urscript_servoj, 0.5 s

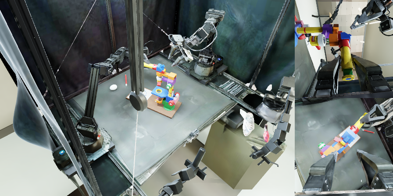R joints 23 -7 0 -38 77 46, -41 -67 337, 42 52 -75, 89 -40 22, 45. L joints 33 40 -27 -86 114 12, 67 6 286, -99 -13 3, 4 -3 100, 23. Camera -682 661 1017, 54 -46 -71, -66 -75 0
servoj([0.4059, -0.1282, 0.0068, -0.6546, 1.3454, 0.8041]) # right
rq_move(64) # right
servoj([0.5779, 0.6987, -0.4748, -1.5029, 1.9895, 0.2034]) # left
rq_move(158) # left

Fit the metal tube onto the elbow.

rq_move(65) # right
servoj([0.5789, 0.7108, -0.4748, -1.5101, 1.9928, 0.1967]) # left
rq_move(255) # left
